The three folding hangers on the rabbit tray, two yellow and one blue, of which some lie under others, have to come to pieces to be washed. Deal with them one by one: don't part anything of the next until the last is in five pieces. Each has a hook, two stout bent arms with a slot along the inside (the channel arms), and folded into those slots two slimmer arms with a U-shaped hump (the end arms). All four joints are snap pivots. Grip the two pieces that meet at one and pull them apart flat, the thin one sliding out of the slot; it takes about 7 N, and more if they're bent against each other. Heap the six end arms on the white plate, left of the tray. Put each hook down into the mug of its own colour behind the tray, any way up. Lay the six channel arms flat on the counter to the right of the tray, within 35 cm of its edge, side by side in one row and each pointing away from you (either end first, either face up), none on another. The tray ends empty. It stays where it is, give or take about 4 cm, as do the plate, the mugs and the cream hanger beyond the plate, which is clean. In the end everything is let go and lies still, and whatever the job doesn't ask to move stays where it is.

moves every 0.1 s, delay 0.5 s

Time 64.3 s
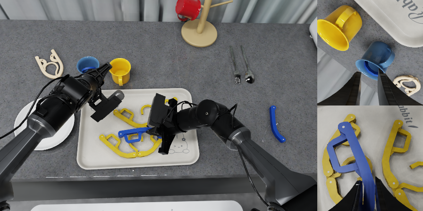C562 R503669317435575511519503598013 L461655349499576566429545447021

L521506478487491475500
L521505478487491475500
L521504478486491475500
L522504478486490475500
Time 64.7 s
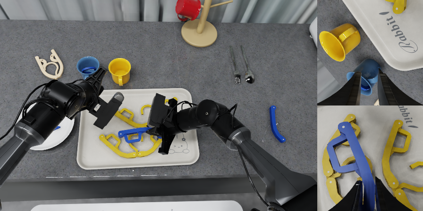C562 R503669317435575511519503598013 L464655341511580559445554436021

L523504478485490475500
L524504479485490475500
L525503479484490475500
L525504479484490474500
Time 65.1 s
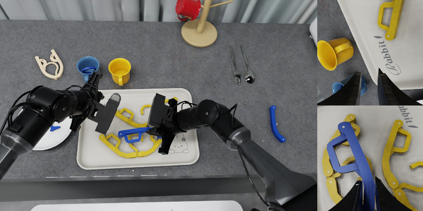C562 R503669317435575511519503598013 L467655333524582551464557426021

L525504479483490474500
L526505480482489474500
L526504482482488475500
L526505483481487475500
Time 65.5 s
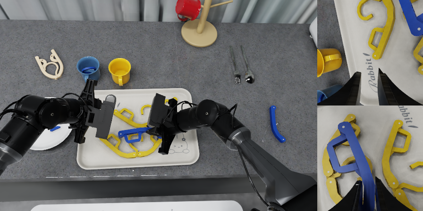C562 R503669317435575511519503598013 L470655325536582545483553417021

L526505483481487475500
L526506485481488476500
L525506487481489478500
L521504493484491483500
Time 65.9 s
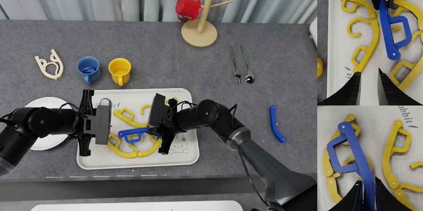C562 R503669317435575511519503598013 L474656316549579537500543409021

L522505497486494487500
L522506500487495489500
L522508500487496490500
L521510500487497491500
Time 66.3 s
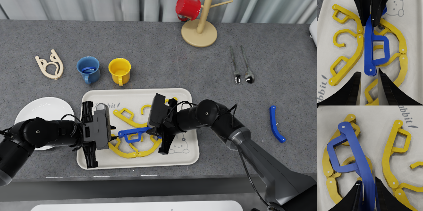C562 R503669317435575511519503598013 L479658309560573532516528405021

L521510501487497492500
L521510501488498493500
L521510502488498493500
L521509502489498493500
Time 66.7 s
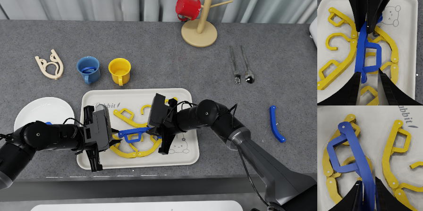C562 R503669317435575510519503598013 L481658307564571530522520405021

L519505503490497492500
L517502503491497492500
L516501503492497493500
L515501503492497493500
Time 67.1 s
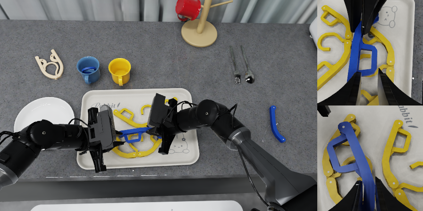C562 R503669317435575510519503598013 L483661307565572526522515404021

L515501503492497493500
L515501503492497493500
L513499501493498493500
L510497501495498494500
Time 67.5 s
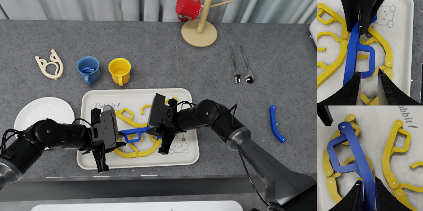C562 R503669317435575510519503598013 L485663307565572524522513403021

L507496500497499496500
L504497499
L502498498
hold
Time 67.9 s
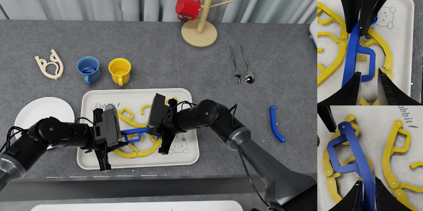C562 R503669317435575510519503598013 L486664307566572522523509403021

hold
hold
L503506500498501501500
L507511500497502501500
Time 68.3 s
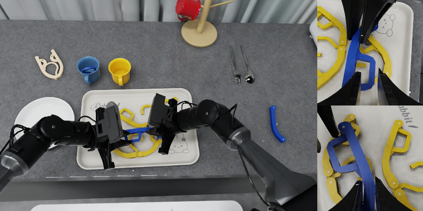C562 R503669317435575510519503598013 L488663308568570521525505403021

L509513501496502502500
L509512501497503502500
L509510502498503502500
L508509501498503502500
L505506501
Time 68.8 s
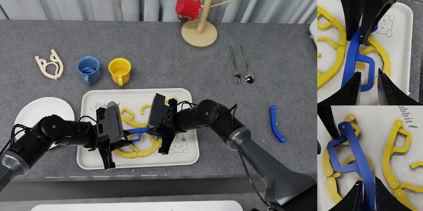C562 R503669317435575510519503598013 L489664308568570520524504403021

L502503500
hold
hold
L499500500501500500479
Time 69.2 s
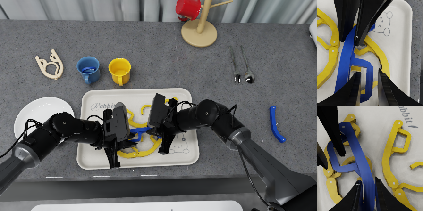C562 R503669317435575510519503598013 L492668308568572515522500402021

L499500501501500500479
L499500500501500500493
L499500500501500500493
L499500500500500500493
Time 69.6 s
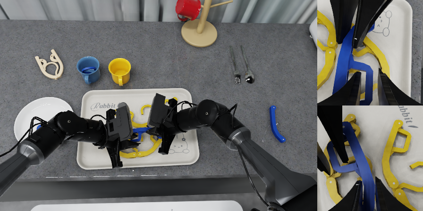C562 R503669317435575510519503598013 L493669308568573513521499402021

R503500506502502500490 L497502497499500501493
R506500512503504500490 L496504495497500501493
R509499517504506499490 L494506494496500502493
R512499522505509499490 L493508492496500502494
R515499527506511499490 L492510489494500503494
R519498532507512499490 L491512487493501503494
R529498529506517499490 L482511490494498503494
R534498520504518499490 L474508495496497502494
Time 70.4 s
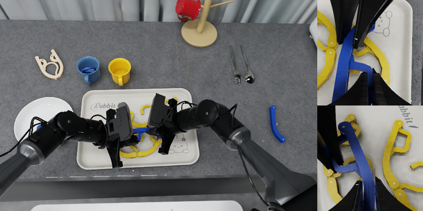C562 R503669317435575510519503598013 L493669308568572513521499402007

R540500507501519500490 L467502504500494501493
R544500502500520500490 L463499508502493500493
R536500502501516500490 L471499505502494500493
R537500502501517500490 L471500505501494500493
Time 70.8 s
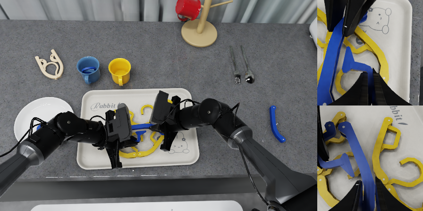C562 R506669322436575517525499597013 L492671307567574512521496402007

R541501502501518500490 L468500506501493500493
R536502503501516500490 L472500505501494500493
R537502503501517500490 L471500505501493499493
R541503503500518500490 L469500506502492499493
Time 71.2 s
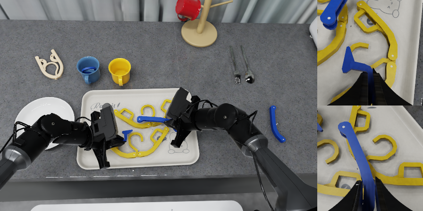C562 R518669325441575530543499590013 L482671309565574517529497404007

R536503503500516500490 L474501505501493499493
R538503502500517499490 L473500506501493499493
R541504501500519499490 L469500507501492499493
R536504501499516499490 L474501504501494499493
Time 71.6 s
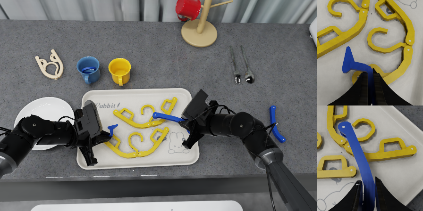C562 R530669325446575539558499581013 L472671312562574526538500407007

R538504501499517499490 L473501505501493499493
R542504502499519500490 L470501506501492499493
R536505500499516500490 L475501505500493499493
R538506500499516500490 L474501505500493499493
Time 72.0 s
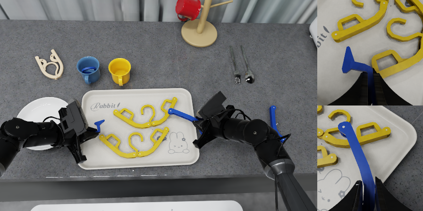C562 R541669325453574548571500570013 L462670315559573534547504412007

R541506499499518500490 L471501506501493499493
R536505499499516500490 L476501504500494498493
R537505499498516500490 L474501506501494498493
R541505499498518500490 L471501507500493498493
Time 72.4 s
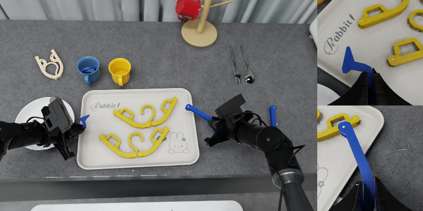C562 R553669326463574556583500555013 L451670318555572543555507417007

R536506499498516500490 L476502505500495498493
R538506499498517500490 L475502507500495498493
R542506499498518500490 L471501509501494498493
R537506499498516500490 L476501508501495498493
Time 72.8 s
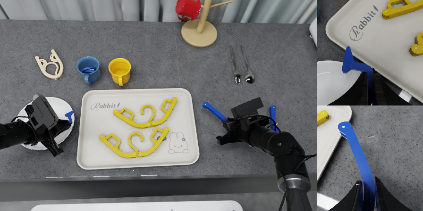C562 R565669325473574561592501540013 L441669321550571550563511423007

R540507500498517500490 L474500509501496498493
R545507500498519500490 L471500510501496498493
R541506501498517499490 L476500509501497498493
R542509502499516499490 L482509508498498496493
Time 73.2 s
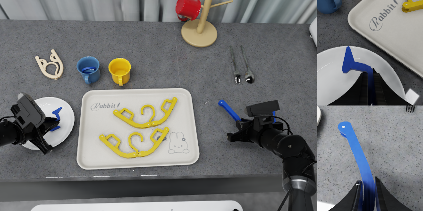C562 R576669325483574564597503523013 L432669323545570556569513429007

R541512502499515499490 L487515507495499495493
R537513501499514499490 L491515505495500494493
R527516502500510499490 L497515503495501494493
R519519501500507499490 L503515501495502494493
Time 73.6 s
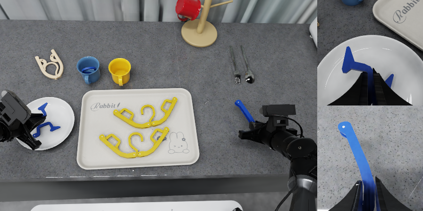C562 R587670324493575565600505506013 L421669326539569560574516434007

R514522500499505499490 L506513500495503494493
R511518500499503498490 L506509500496502494493
R509515500499502498490 L505507500496502495493
R508514499499502498490 L506506499497502495493
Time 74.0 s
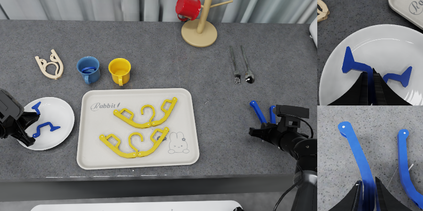C562 R597673325502576565599505491013 L416674328539571559576512436007

R507515499 L507506499497503495493
R507513498 L507505498497503496493
R506513499 L507505499497503495493
R505513498 L508506499497503495493
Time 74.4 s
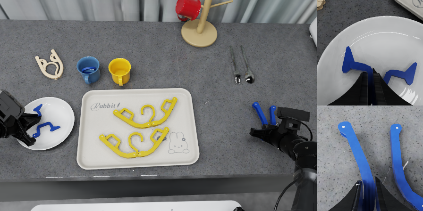C562 R599677325504576565599506487013 L415678329541572556576507436007

R505514498498501498490 L508507498497503495493
R504512498 L508504498498503496493
R504509498 L508501498498503496493
R503507498 L508500498499503496493
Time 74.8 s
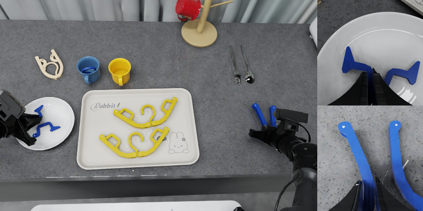C562 R600680325504575565599506487013 L415680329542573554576504435007

R502507498 L508499497499503496493
R502507498 L508499497499503497493
R502507498 L508499497499503496493
R502506499 L507499497499502497493
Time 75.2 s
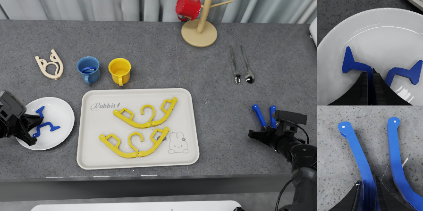C562 R600682325505575566599505486013 L415682329543573553576501435007

R501503499 L505499498
L503499499
hold
hold
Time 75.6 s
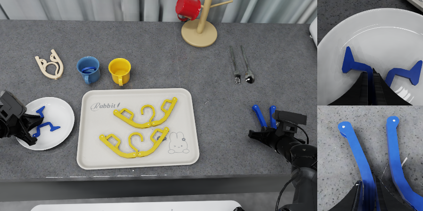C562 R601682325506576565599505485013 L415682329544573552576501435007

hold
hold
R500500500500500500514 L500500500500500500514
R500500500500500500512 L500500500500500500514
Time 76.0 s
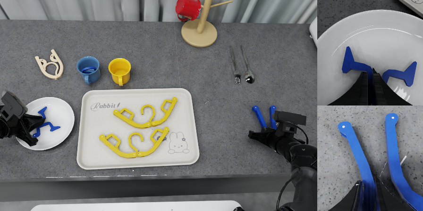C562 R601683325506576565599504485013 L417682329546572551575499434007

R500500500500500500508 L500500500500500500510
hold
hold
hold
